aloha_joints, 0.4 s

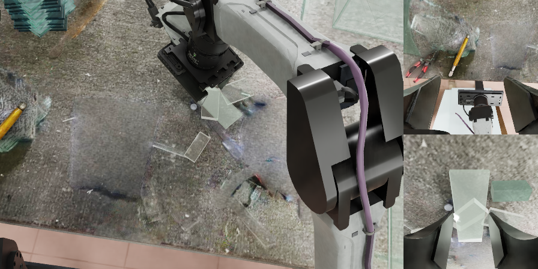R joints 31 124 96 -52 -3 -18, 358 -14 25, 11 13 -99, 76 -65 0, 48. L joints 12 86 110 -88 4 10, 272 278 296, 43 1 -90, 1 -100 -1, 87. Camera 1 2 699, 38 -2 -93, 13 -99 8
[0.203, 1.502, 1.912, -1.539, 0.076, 0.173, 1.00, 0.544, 2.168, 1.673, -0.916, -0.051, -0.315, 0.55]

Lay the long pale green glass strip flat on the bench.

[0.203, 1.502, 1.912, -1.539, 0.076, 0.173, 1.00, 0.543, 2.141, 1.750, -1.025, -0.051, -0.313, 0.34]
